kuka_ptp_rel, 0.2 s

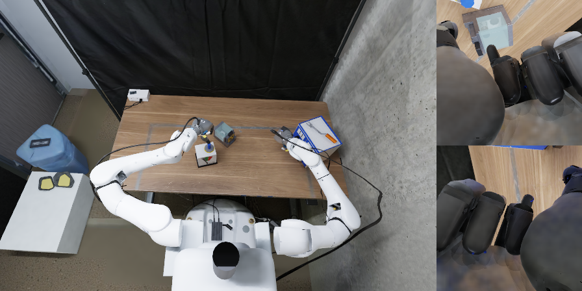R joints -44 -66 -14 -115 -61 28 44, 574 -345 157, 26 -59 -76, -92 -40 0, 47, tips -62 -137 229, -58 -194 228, -27 -140 130, -8 -146 122, 9 -152 116. L joints -25 67 90 -137 9 41 -28, 531 98 251, -1 0 -100, 100 -8 -1, 43, tips -63 146 219, -64 199 219, -28 152 127, -8 157 118, 9 162 111. Camera -86 39 1314, 47 1 -88, 3 -100 1

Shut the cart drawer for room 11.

R: PTP_REL {A1 0.00, A2 0.08, A3 -0.04, A4 -0.12, A5 -0.04, A6 -0.07, A7 0.09}
R: GRIP(50.0)
L: GRIP(43.8)
